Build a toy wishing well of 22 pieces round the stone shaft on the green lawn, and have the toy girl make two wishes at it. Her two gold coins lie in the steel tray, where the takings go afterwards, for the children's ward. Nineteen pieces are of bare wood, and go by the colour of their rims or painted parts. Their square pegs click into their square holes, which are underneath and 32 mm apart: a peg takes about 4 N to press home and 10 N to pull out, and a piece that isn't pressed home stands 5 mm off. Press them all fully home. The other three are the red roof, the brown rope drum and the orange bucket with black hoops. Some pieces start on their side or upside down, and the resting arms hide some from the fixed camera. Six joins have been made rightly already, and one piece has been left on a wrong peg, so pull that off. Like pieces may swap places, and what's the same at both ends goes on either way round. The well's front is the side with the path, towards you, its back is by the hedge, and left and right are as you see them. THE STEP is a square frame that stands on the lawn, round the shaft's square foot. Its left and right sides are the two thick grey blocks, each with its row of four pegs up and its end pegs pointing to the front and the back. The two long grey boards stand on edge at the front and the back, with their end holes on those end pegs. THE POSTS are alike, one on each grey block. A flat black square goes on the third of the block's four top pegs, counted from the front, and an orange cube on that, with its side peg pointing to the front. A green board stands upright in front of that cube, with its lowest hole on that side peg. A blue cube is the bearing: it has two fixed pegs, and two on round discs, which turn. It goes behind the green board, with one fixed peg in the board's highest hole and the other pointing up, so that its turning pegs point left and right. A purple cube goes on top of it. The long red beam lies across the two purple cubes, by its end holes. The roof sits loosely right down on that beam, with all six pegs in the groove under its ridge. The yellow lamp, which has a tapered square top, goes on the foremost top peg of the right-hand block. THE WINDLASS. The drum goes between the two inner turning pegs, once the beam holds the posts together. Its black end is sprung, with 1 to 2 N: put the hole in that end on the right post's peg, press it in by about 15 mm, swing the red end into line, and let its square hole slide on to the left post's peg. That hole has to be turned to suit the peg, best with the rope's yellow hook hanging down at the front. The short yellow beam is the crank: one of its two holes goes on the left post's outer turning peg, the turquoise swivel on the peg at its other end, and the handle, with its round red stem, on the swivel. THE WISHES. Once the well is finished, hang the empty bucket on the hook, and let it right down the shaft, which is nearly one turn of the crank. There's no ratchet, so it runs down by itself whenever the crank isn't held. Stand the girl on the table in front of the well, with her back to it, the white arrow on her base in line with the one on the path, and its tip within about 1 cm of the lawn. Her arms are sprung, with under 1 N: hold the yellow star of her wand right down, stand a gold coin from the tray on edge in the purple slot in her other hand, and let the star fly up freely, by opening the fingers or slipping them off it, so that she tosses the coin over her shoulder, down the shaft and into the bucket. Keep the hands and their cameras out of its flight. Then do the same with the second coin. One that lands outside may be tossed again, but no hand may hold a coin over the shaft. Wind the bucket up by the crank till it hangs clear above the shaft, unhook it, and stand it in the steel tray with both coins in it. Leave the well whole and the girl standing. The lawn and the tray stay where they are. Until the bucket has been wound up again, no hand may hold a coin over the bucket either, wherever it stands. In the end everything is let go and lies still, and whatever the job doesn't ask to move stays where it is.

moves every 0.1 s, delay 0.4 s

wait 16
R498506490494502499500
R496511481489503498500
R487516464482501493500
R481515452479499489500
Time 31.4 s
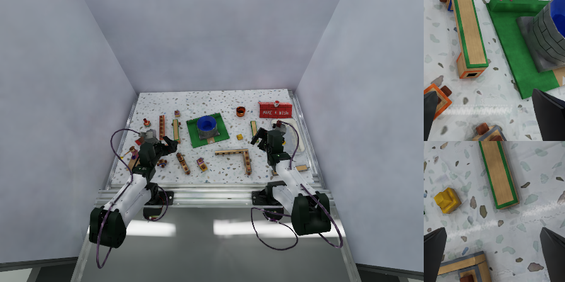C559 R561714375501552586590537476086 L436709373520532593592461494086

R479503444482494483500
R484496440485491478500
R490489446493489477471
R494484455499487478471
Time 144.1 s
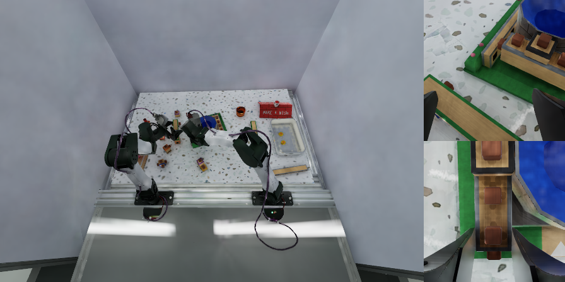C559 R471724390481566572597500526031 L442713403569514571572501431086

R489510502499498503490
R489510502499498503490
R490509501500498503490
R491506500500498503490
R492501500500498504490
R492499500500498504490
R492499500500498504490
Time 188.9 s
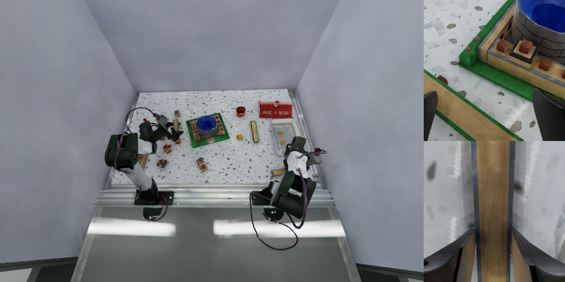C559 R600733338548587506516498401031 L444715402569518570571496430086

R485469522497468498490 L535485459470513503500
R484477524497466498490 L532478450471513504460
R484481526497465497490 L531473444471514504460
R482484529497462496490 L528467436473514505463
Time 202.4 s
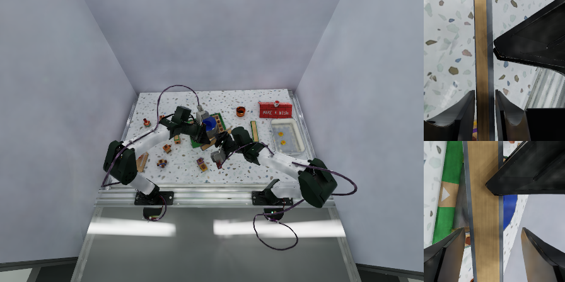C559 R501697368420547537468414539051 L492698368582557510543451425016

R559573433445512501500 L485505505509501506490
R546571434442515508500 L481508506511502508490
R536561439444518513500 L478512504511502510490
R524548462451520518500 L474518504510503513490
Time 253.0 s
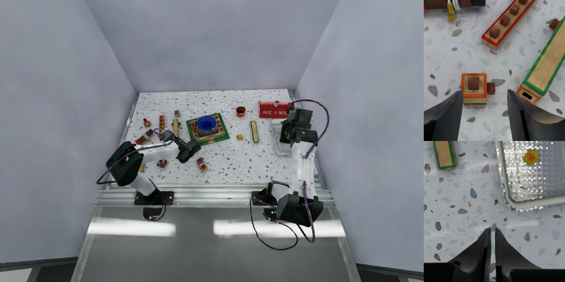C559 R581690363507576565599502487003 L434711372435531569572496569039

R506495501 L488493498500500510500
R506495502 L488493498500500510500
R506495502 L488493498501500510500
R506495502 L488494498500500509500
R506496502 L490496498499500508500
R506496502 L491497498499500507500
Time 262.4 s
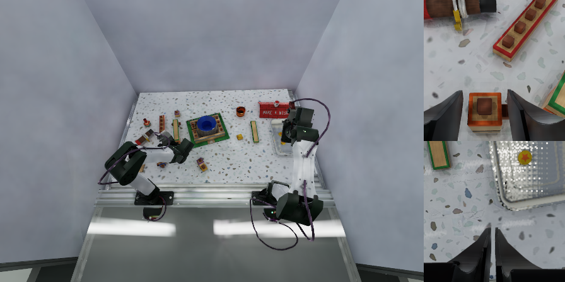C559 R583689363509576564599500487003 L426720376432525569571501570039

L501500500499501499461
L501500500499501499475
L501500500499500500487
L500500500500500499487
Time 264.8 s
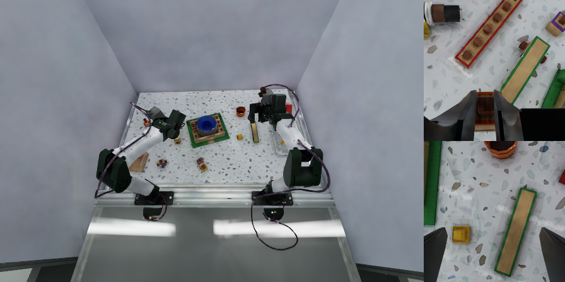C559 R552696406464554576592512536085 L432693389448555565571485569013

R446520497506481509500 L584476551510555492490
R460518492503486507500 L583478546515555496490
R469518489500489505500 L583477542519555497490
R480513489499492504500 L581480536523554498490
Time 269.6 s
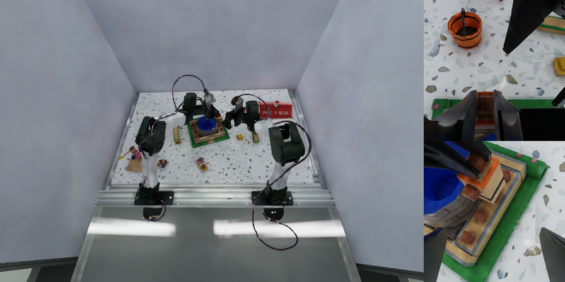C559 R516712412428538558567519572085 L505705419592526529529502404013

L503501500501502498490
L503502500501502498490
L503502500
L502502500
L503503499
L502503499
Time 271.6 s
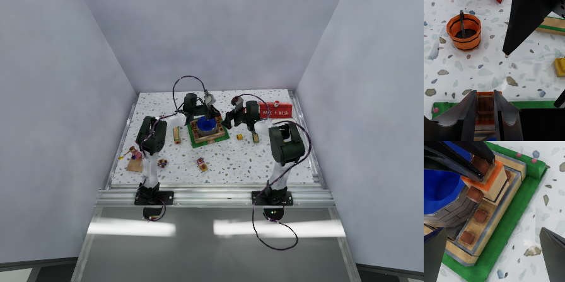C559 R516712412428538558567519572085 L506705419593524528528503404013

L498501499499500502490
L497504498498500504490
L497503498498500503490
L498500498
L499500500
L499501500
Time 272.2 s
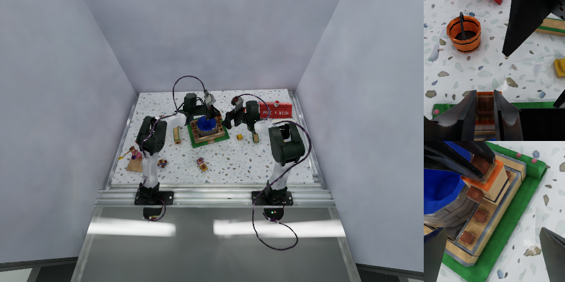C559 R516712412428538558567519572085 L506705419593524527527503404013

L499502500
L499504501
L499506501499500502490
L499508501
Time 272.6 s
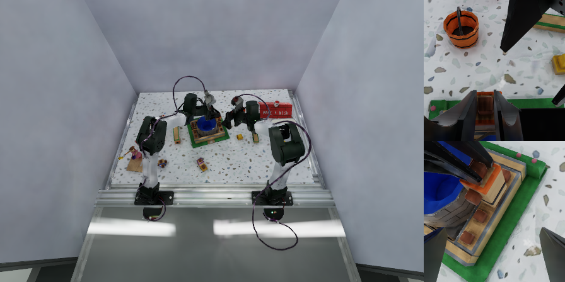C559 R516712412428538558567519572085 L506706418593526527527502404013

L499511500498500502490
L498512500497500502490
L497515498496499503490
L497520496494499504490
L497519496494499504490
L497517496494499504490
L497515496494499504490
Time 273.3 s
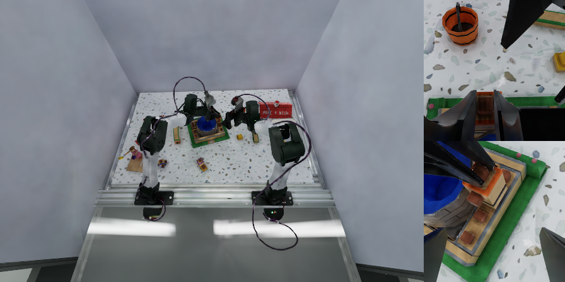C559 R516712412428538558567519572085 L506708418593526526527501404013

L497515496494499504490
L497515496494499504490
L497515496494499504490
L497515496494499504490
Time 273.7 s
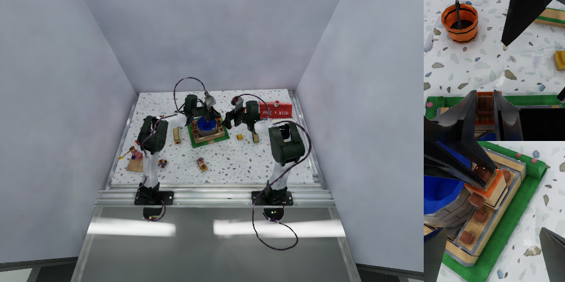C559 R516712412428538558567519572085 L506709418593527526527501404013

L497514496494499504490
L497514496494499504490
L497514496494499503490
L497514496494499503490
L497514496494499503490
L497514496494499503490
L497514496494499503490
L497513497495499503490
L497512497495499503490
L495526493491499504490
L492539489487498506490
L489554485482497508490
L486567480478496510490
L482577474474496512490
L479589469470495514490
L479589469470495514490
L479588469470495514490
L485566477478496511490
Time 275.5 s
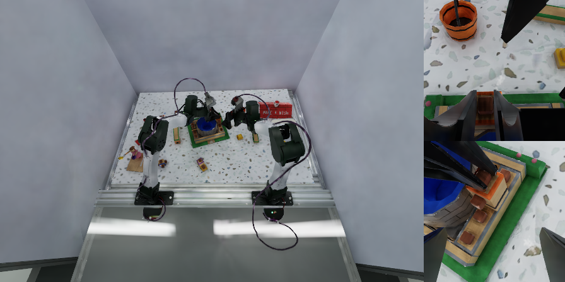C559 R516712412428538558567519572085 L506711418593527526527501404013

L491544485485498507490
L495518492493499503490
L499492498500500499490
L499493498
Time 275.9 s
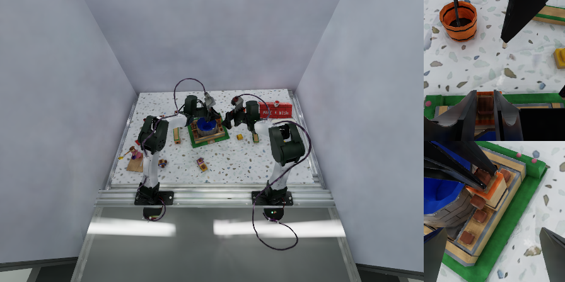C559 R516712412428538558567519572085 L505711418593526526526501404013

L499495498
L498501497
L498507496497499501490
L498508496497500501490
L497507496497500501490
L497507496497499501490
L498507496497499501490
L498507496497499501490
L498507496497499501490
L498507496497499501490
L498507496497499501490
R513509504491506496500 L497507496497499501490
R525518509483513493500 L497508496497499501490
R541525512473521487500 L497508496497499501490
R552528516468527482500 L498508496497499501490
R563532510462530477500 L498507496497499501490
R569536498457531474500 L498507496497499501490
R574530484457530473500 L498507496497499501490
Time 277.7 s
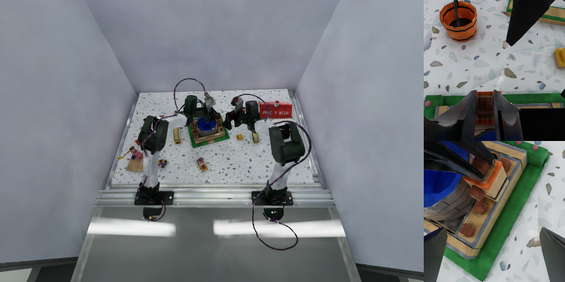C559 R518714411431544557570523568085 L505711418593526526526501404013

R576520474458528472500 L497508496497500501490
R574510469463525473472 L498507496497500501490
R570503469466523473472 L498507496497499501490
R559507474473518478480 L498507496497499501490
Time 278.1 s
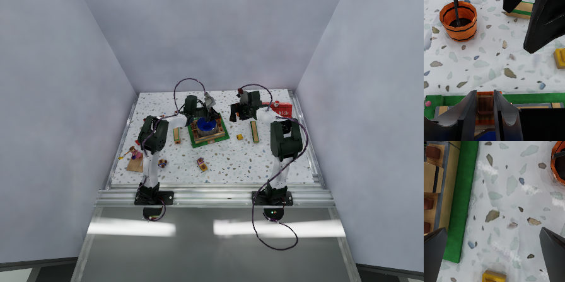C559 R533716418456570556589524540085 L505711418593526526526501404013

R550512481479515481500 L498507496497499501490
R532522487485509488500 L498507496497499501490
R518528495491505493500 L497508496497499501490
R510522500495503496500 L498507496497499501490
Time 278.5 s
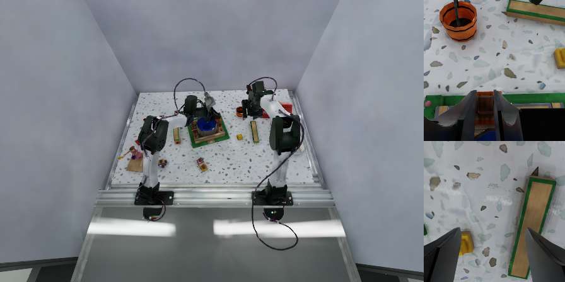C559 R551715415485591539599511513058 L505711418593526526526501404013

R508516501497502497500 L497507496497499501490
R508513501498502497500 L498507496497499501490
R508513500497502497500 L498507496497499501490
R508513500497502497500 L498507496497499501490
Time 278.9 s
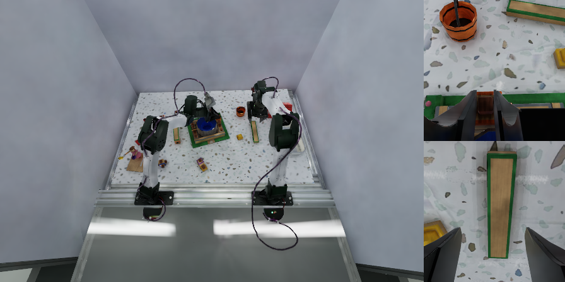C559 R558718412496596529600503504057 L505711418593526526526501404013

R508513499497502497500 L497507496497499501490
R508513499497502497500 L497508496497500501490
R508513499497502497500 L498508496497500501490
R508513499497502497500 L498507496497499501490
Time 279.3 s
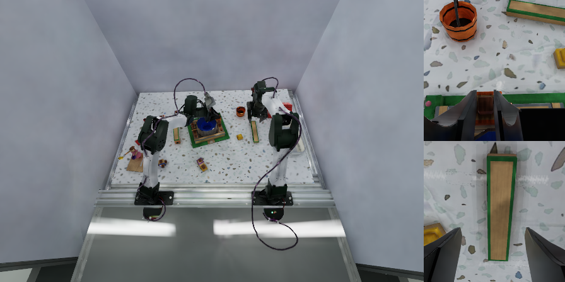C559 R558719412496596529600503504057 L505711418593526526526501404013

R508513499497502497500 L497507496497499501490
R507512499497502497500 L498507496497499501490
R505509499497502498500 L498507496497499501490
R504504500 L498507496497499501490
R503500500 L497508496497499501490
R502498500 L498507496497499501521
R502498500 L497507496497499501521
R502498500 L497508496497499501519
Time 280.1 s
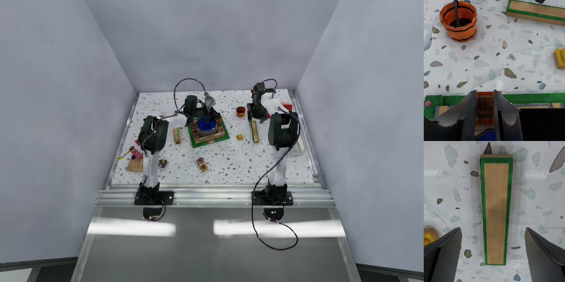C559 R559722412498596526600501503057 L505711418593526526526501404013

R502498500 L499506495
R502498500 L499506495
R502498500 L500502497
R502498500 L502497498
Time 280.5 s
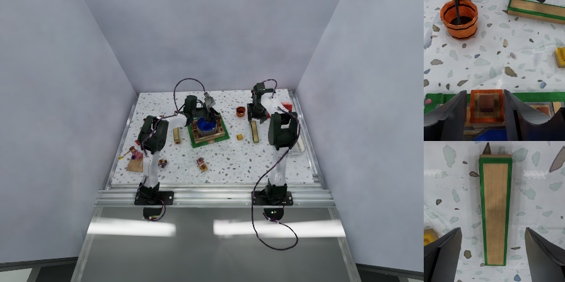C559 R559722412499596526600501503057 L505711419593527526527501404032

R501498500 L502497499
R500498500 L502497499
R500498500 L497483499
R500498500 L493468499
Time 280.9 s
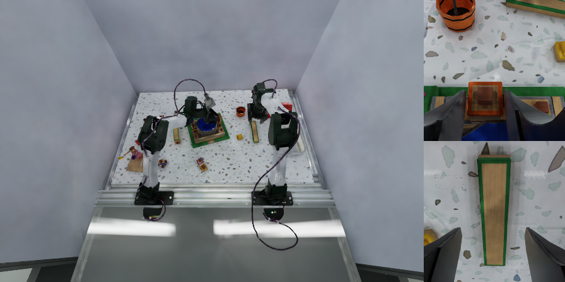C559 R560722412499596526600501502057 L504713418592529526527498404033

R500498500 L476465493492494502524
R499498501 L459460488484487505524
R499498501 L443462479476475508517
R499498502 L434465473471466510500
R499498502 L431475463470460512500
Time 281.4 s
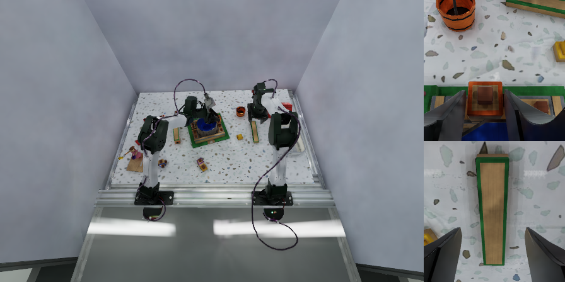C559 R560722412499597526600500502057 L504713417592531525528496404036

R499498502 L432481459471459512500
R499498502 L431488452473458513500
R499498502 L429491448475457514500
R499498502 L428493444478456516500
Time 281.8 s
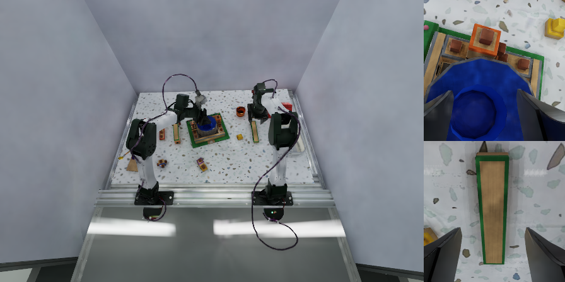C559 R560722411499597525600500502057 L487709411580550533549475416057

R499498502 L428494440480456517500
R500498501 L430496438483458517500
L430499437485459518500
L433502437488461518500
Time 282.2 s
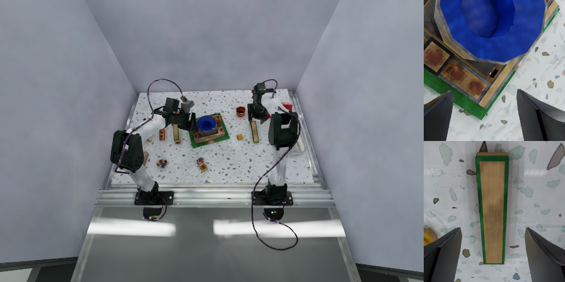C559 R560722411499597526600500502057 L467709394555574538580465452057

L435504437490462519500
L443504443494466518500
L448505450497469517500
L460508467501476514500
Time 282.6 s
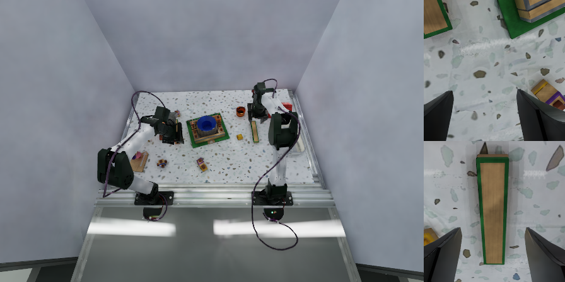C559 R560722412499597526600500502057 L446711373524591533597477493057

L469512480504481511500
L482516494506489507500
L491518504507494503500
L496510512509496501500
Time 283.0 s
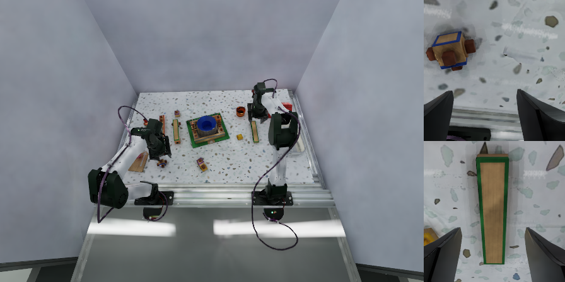C559 R560722412499597526600500502057 L429714353499597523597496524057

L499502520512497500500
L500496524513498500500
L500495523513498500500
L500495521512498500500
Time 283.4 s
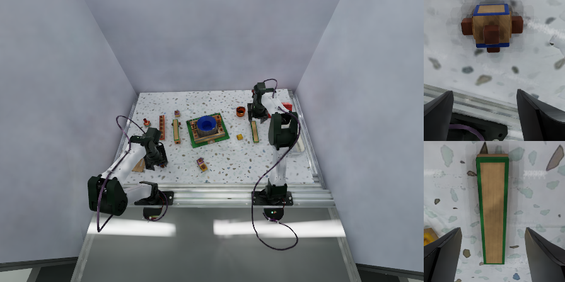C559 R560722412499597526600500502057 L423721344489598515594505533057

L500495521512498500500
L500495521512498500500
L500495521512498500500
L500495520512498500500
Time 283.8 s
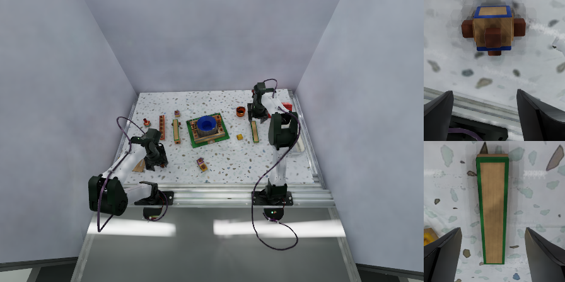C559 R560722412499597526600500502057 L423722344489598515594505533057

L500495520511498500500
L500496519511498500500
L499496517510498500500
L499496516509498500500
L499496515509498501500
L500496515509498501500
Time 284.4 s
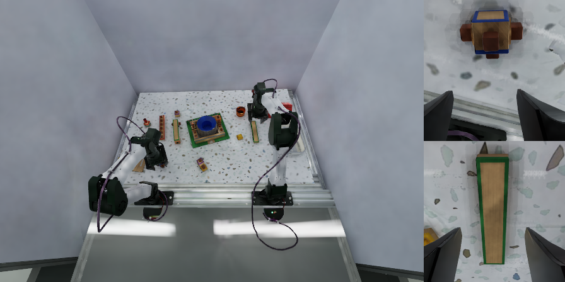C559 R560722412499597526600500502057 L424722345490598517594504533057

L500496515509498501500
L500496515509498500500
L500496515509498500500
L500496515509499500500
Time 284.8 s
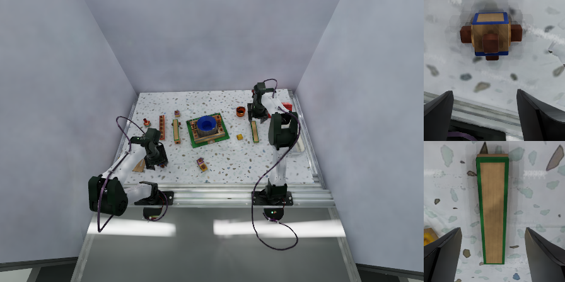C559 R560722412499597526600500502057 L423722345489598517594504534057

L501496515509499500500
L501496515509499500500
L501496515509499500500
L501496515509499500500
L501496515509499500500
L500496513508499500500
L500497510506499500500
L500499506
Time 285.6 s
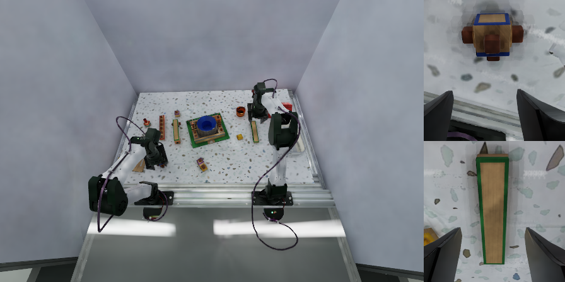C559 R560722412499597526600500502057 L423722345489598518594504534057

L500500503
hold
hold
hold
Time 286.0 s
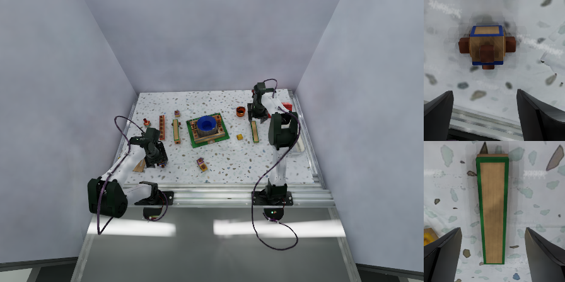C559 R560722412499597526600500502057 L423721348489596524593502535057

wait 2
L501506506501500500500
L502513512503500499500
L502519512
L501523510
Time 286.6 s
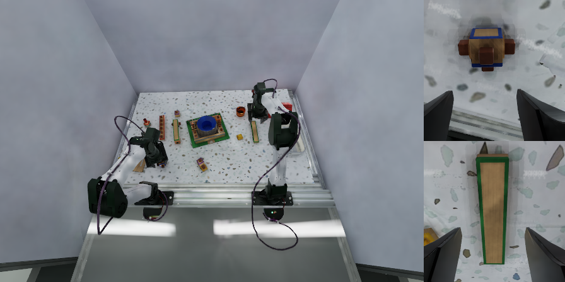C559 R560722412499597526600500502057 L423721349489596525593502536057

L500522508501501500500
L500521507500501500500
L499517505
L498515503499500500500
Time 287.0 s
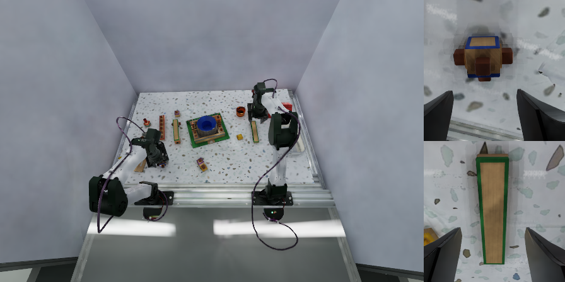C559 R560722412499597526600500502057 L423724350489596526593501536057

L498511501
L498509499498501500500
L499505499
L499502500499501500500
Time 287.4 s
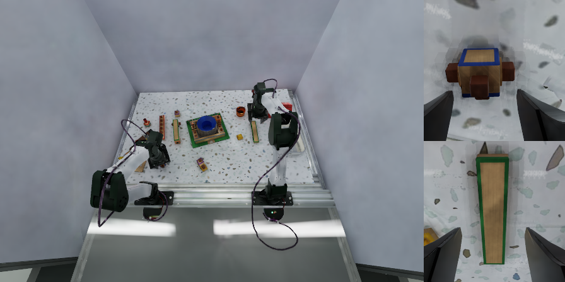C559 R560722412499597526600500502057 L424731351489596526593501536057

hold
hold
hold
hold
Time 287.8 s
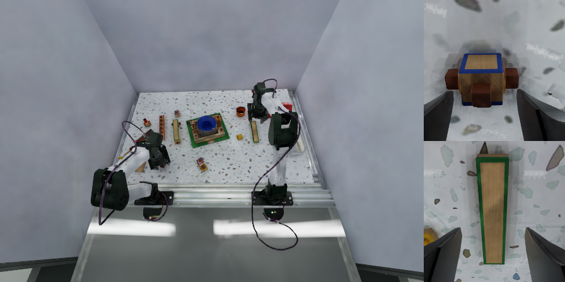C559 R560722412499597526600500502057 L423733351489596525593501537057

L499501500499501500460
L500501500499501500460
L500501500499501500460
L501501500499502500466
L501500500499502500466
L501500500499502500466
